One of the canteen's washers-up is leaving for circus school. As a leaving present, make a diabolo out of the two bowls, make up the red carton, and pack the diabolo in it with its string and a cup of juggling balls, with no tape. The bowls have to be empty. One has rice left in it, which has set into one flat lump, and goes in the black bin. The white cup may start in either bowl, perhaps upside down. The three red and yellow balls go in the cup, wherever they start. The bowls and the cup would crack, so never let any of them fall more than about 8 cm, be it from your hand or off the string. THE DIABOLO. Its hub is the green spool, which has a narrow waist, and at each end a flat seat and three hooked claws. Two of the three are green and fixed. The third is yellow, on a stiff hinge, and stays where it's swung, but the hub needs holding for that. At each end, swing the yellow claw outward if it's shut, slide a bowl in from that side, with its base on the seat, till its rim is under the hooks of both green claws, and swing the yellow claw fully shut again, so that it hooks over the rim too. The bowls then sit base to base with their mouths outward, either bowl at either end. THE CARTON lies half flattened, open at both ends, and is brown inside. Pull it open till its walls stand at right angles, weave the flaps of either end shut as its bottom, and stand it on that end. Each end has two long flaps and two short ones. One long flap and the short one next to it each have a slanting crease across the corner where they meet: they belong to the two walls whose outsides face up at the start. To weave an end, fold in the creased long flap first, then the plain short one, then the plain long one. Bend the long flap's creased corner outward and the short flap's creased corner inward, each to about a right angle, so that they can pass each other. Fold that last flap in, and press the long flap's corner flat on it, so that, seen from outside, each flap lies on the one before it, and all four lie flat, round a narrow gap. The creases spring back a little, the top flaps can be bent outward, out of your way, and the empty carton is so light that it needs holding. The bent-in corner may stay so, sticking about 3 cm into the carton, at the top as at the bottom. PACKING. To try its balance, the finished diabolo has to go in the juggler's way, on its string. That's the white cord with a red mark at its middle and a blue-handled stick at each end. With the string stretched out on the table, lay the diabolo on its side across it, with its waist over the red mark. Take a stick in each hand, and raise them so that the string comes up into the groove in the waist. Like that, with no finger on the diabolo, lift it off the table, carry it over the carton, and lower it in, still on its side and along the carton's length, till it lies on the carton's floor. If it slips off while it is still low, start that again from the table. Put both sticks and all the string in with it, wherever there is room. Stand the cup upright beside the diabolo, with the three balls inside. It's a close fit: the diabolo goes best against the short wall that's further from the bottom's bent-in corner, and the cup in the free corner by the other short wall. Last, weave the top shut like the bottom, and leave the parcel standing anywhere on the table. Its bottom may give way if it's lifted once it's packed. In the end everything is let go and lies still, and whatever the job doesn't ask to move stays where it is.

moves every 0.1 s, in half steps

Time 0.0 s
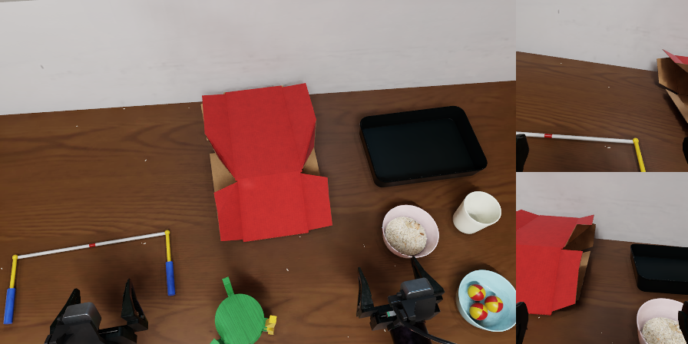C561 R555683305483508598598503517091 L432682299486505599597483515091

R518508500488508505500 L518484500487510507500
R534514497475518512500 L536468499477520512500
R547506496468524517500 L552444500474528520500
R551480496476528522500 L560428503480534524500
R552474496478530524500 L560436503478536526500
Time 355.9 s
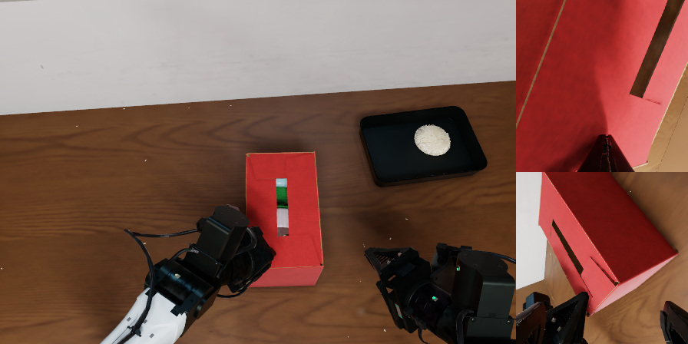C561 R544671299454563563528577443070 L508689313555572543559431541000

R498482502506498501500 L495552494489500509500
R498484502 L495550494489500509500
R498484502 L495550494487500509500
R498484502 L493552493487500511500
R498486502 L495552494487500509500
R498486502 L495550494489500509500
R498486502 L495550494489500509500
R498486502 L495550494487500509500
R498486502 L493552493487500511500
R498486502 L495550494487500509500
R498488502 L495550494489500509500
R500492500 L495550494489500509500
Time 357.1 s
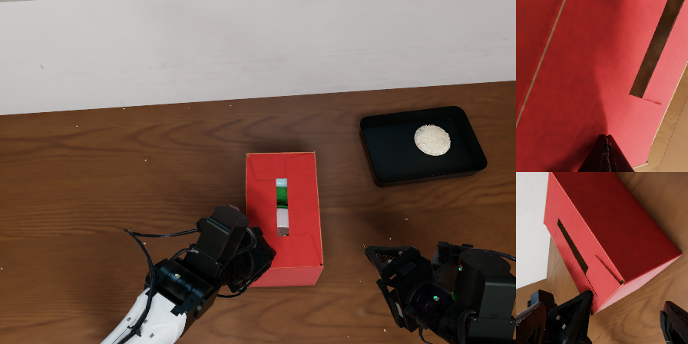C561 R543669300453561563528578445070 L508689313555572543559431541000

R500496500 L493552493487500511500
L493552493487500511500
L495550494489500509500
L481514484489498509500
L468480475487500511500
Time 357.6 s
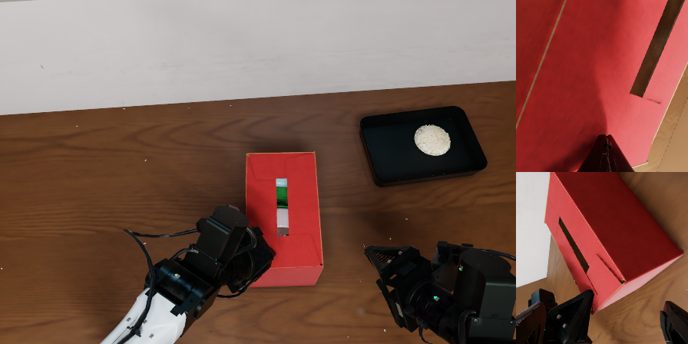C561 R543669300453561563528579445070 L507689311554574541560433543000

L454446470489500509540
L452414478500500502540
L445412487508500497540
L441418489512502495531
L443430487512506495522
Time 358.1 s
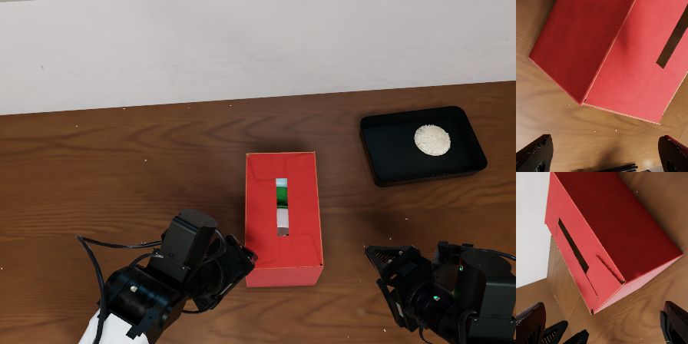C561 R543669300453561564528579445070 L493680302547580537562440551065

L462444493512508495507
L472450496513508493500
L474454496511508493500
L472456494508508495500
L478458496510508495500
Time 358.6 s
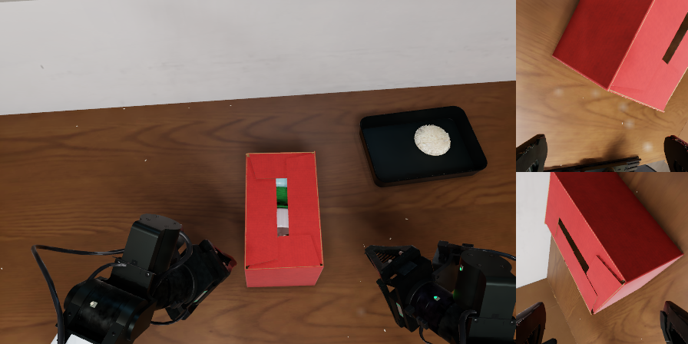C561 R543669300453561564528579445070 L485676299547580537562440550069

L484460501510508495500
L488462503510506495500
L490464503510506495500
L492464503510506495500
L492464503510506495500
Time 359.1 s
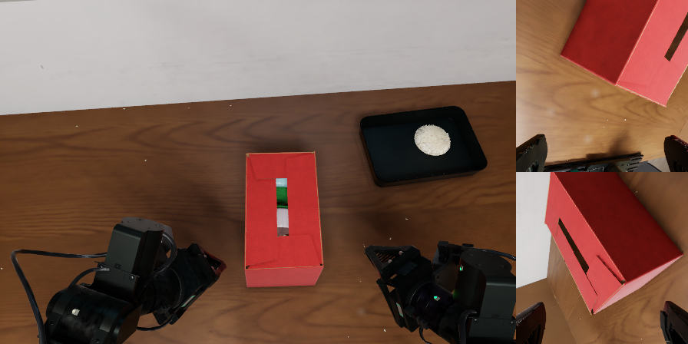C561 R543669300453561564528579445070 L481674297548580537563440549069

L492464503510506495500
L494466505508506495500
L499468508508506495500
L503470510510504495500
L505472510508504495500
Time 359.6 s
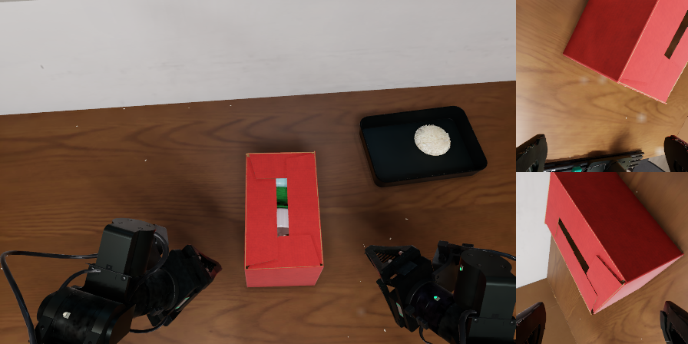C561 R543669300453561564528579445070 L480673296548579537563439548069

L503472510508504495500
L503474510508504495500
L503474510508504495500
L503474510508504495500
L503474510508504495500
L503474510508502495500
L503474510508502497500
L503474510508502497500
L503474512508502497500
L503474512508502497500
L503474512508502497500
L503474512508502497500
L503474512508502497500
L503482508506502497500
L502490504
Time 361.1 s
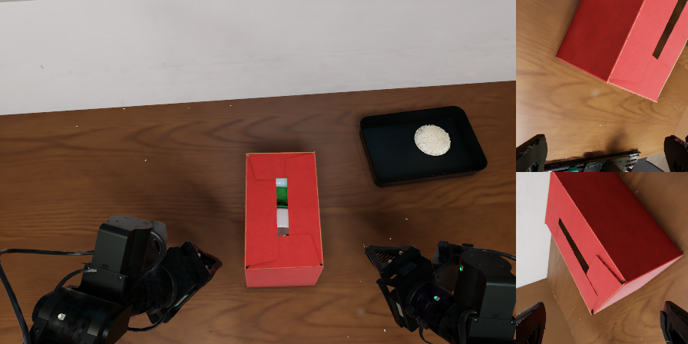C561 R543669300453561564528579445070 L480670297550578539562437546069

L502496502
L502496504
L502496504
L502496502
L502496504
L502496504
L502496504
L502496504
L502496504
L502496504
L500496502
hold
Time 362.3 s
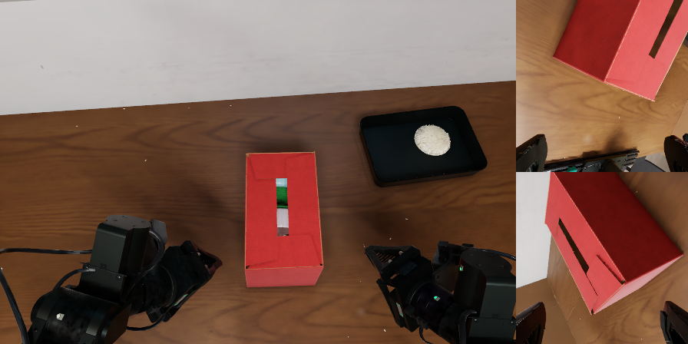C561 R543669300453561564528579445070 L480670297550577539562436546069

hold
hold
hold
hold
hold
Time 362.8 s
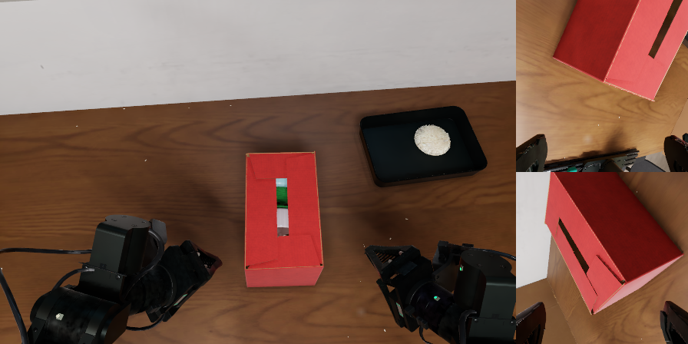C561 R543669300453561564528579445070 L480669297551577539562436545069

done
